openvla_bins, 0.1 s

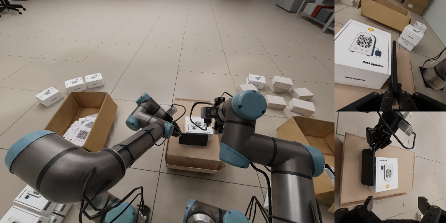R 213 28 671, 3 14 99, 5 -99 14, 87. L 85 141 850, 69 67 28, -5 43 -90, 10. Camera 948, 1 -69 -72

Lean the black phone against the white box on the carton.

128 128 128 128 128 128 255 128 128 128 128 128 128 1
